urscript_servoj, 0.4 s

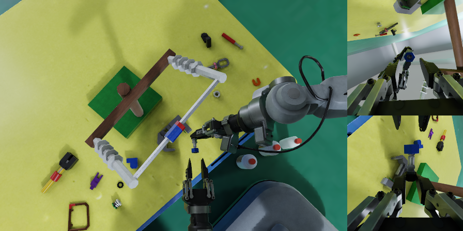R joints -2 36 -46 108 -9 -2 -42, 485 -18 159, 35 61 -71, 57 47 68, 20. L joints 66 -37 13 -121 159 -1 11, 426 34 172, 75 -64 -16, 66 72 23, 35. Camera 463 91 957, 14 -13 -98, -67 -74 0
servoj([-0.0407, 0.6251, -0.7984, 1.8880, -0.1505, -0.0365, -0.7250]) # right
rq_move(205) # right
servoj([1.1475, -0.6498, 0.2206, -2.1045, 2.7702, -0.0129, 0.1840]) # left
rq_move(167) # left

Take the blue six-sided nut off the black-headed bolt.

rq_move(255) # right
servoj([1.0317, -0.6531, 0.3383, -2.0729, 2.8094, -0.0278, 0.2376]) # left
rq_move(170) # left
